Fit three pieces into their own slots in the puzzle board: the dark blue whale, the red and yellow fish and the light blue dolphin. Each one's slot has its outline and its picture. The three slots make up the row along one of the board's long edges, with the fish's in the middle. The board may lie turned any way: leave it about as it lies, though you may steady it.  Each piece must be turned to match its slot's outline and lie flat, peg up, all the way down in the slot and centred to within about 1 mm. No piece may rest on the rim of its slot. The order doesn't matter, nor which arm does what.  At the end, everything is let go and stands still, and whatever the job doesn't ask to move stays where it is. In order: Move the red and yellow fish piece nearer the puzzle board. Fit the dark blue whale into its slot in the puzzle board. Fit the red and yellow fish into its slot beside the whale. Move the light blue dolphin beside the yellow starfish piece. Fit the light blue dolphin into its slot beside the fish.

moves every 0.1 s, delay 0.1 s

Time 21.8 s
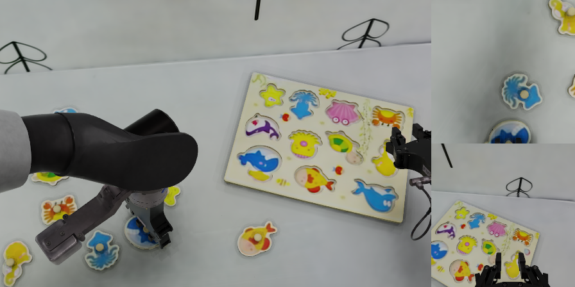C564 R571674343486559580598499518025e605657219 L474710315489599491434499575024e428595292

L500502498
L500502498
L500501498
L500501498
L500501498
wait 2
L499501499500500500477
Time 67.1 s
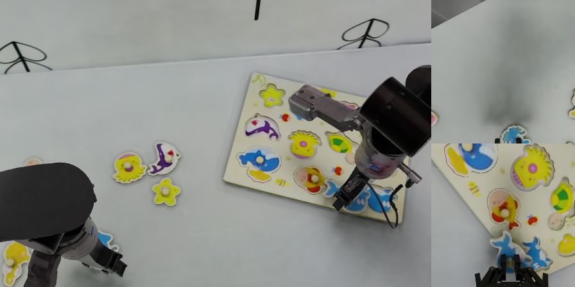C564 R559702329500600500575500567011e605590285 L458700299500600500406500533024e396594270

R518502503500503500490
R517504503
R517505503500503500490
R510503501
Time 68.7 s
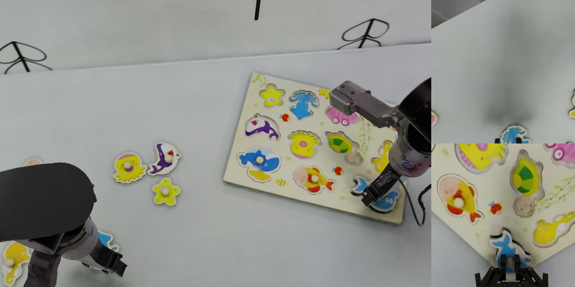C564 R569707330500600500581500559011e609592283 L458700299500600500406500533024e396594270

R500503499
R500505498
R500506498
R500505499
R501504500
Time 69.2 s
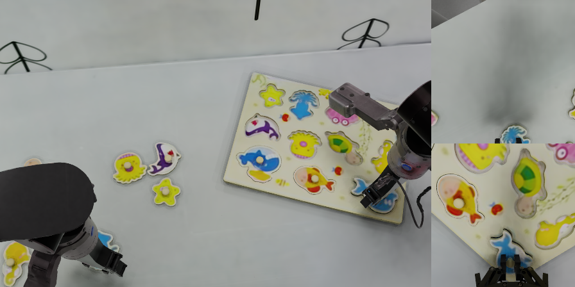C564 R569708330499600500581501559011e608593283 L458700299500600500406500533024e396594270

R501504500
R500503500
R500502499
R500502499e502505498
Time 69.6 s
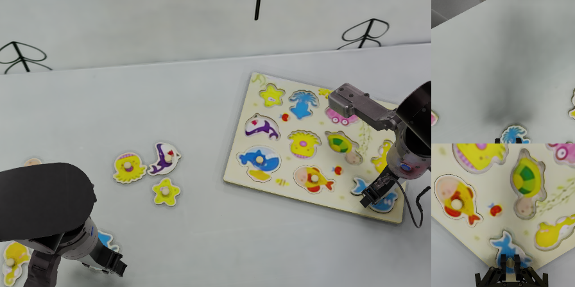C564 R569709331500600500581500559011e608594283 L458700299500600500406500533024e396594270

R500502499e503505498
R500502498
R500502498
R501502498
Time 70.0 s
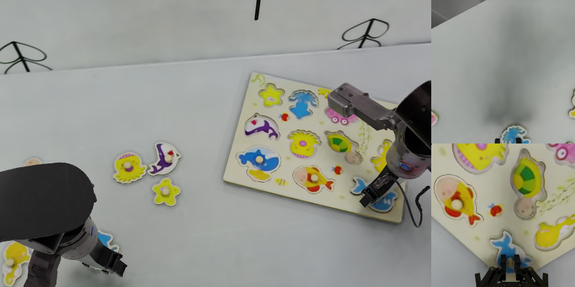C564 R569709331500600500581500559011e609594283 L458700299500600500406500533024e396594270

R501502498
R501502498
R501502498
R501502498
R501502498
R501502498
R501500498
R501498497
R501499497
R501500499
R501501500
R500502501
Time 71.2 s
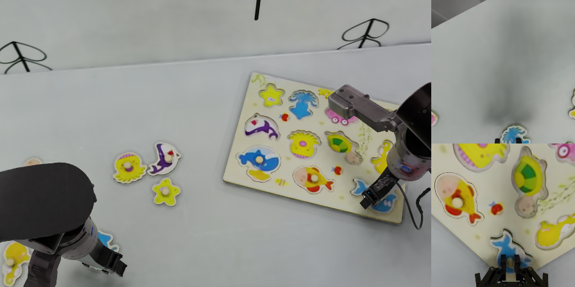C564 R569709330500600500581500559011e609594282 L458700299500600500406500533024e396594270

R500502501
hold
hold
hold
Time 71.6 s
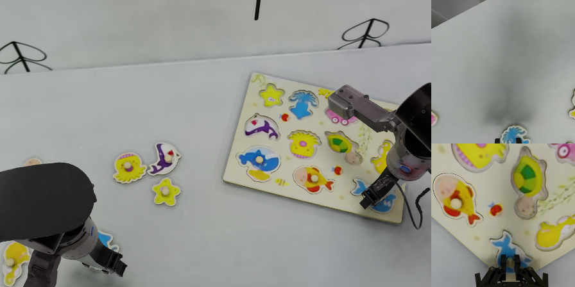C564 R569709330500600500581500559011e609595283 L458700299500600500406500533024e396594270

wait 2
R500499500500499500514
R500499500500499500511
R500492500500500500509
R500485500
R502477499
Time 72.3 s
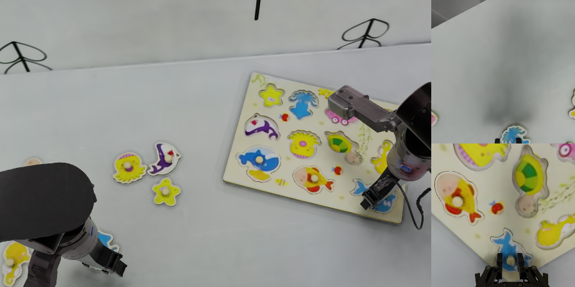C564 R569707330500600499581501559021e610593281 L458700299500600500406500533024e396594270

R503473497
R510462494
R515452491
R511467496
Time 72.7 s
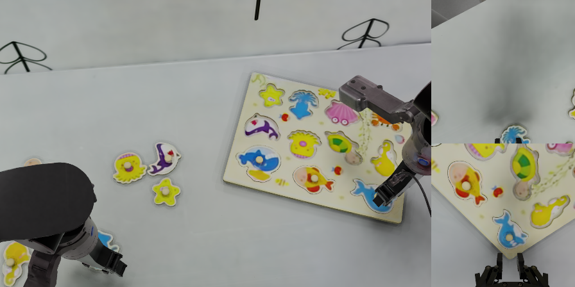C564 R573694326500600499581501559021e614588277 L458700299500600500406500533024e396594270

R503488501
hold
hold
hold
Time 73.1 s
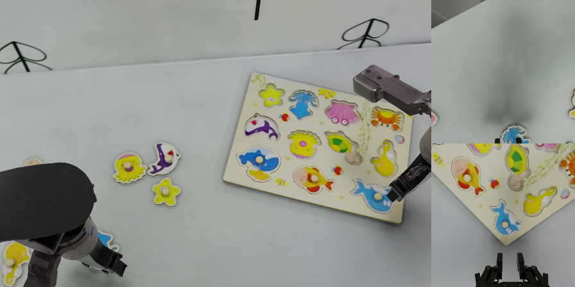C564 R574691327500600500581500559021e617586274 L458700299500600500406500533024e396594270

hold
hold
hold
hold
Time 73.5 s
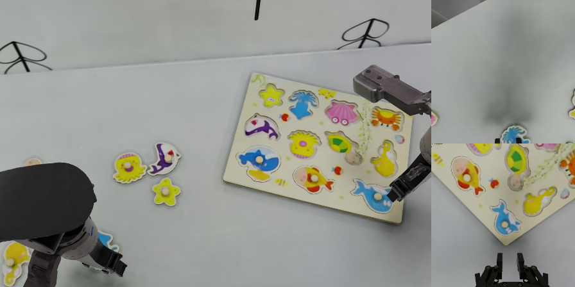C564 R574691327500600500581500559021e617586274 L458700299500600500406500533024e396594270

hold
hold
hold
hold
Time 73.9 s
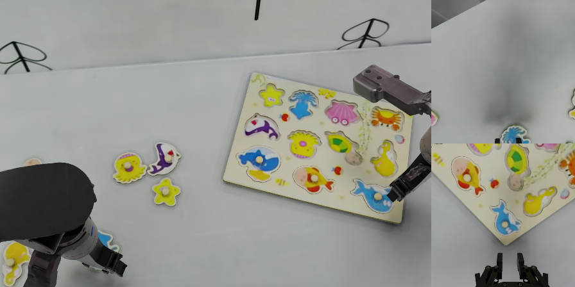C564 R574691327500600500581500559021e617586274 L458700299500600500406500533024e396594270

hold
hold
hold
hold
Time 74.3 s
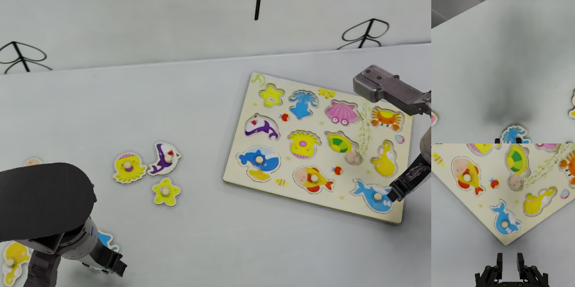C564 R574691327500600500581500559021e617586274 L458700299500600500406500533024e396594270

done
